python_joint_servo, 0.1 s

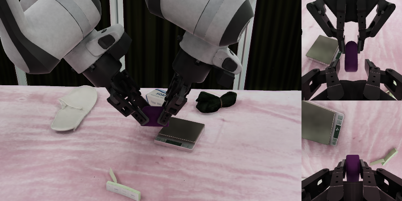R joints 13 18 7 -127 40 145 28, 517 -6 119, -3 42 -91, -100 -6 0, 25. L joints -16 16 5 -130 -66 135 84, 512 44 124, 3 -64 -76, -100 -6 1, 49. Camera -133 -56 485, 88 11 -46, 13 -99 0
right.servo_j([0.224, 0.306, 0.123, -2.212, 0.693, 2.524, 0.495])
right.gripper.move(0.025)
left.servo_j([-0.281, 0.284, 0.089, -2.275, -1.157, 2.360, 1.466])
left.gripper.move(0.049)

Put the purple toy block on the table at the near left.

right.gripper.move(0.000)
left.servo_j([-0.283, 0.294, 0.085, -2.270, -1.171, 2.371, 1.481])
left.gripper.move(0.009)
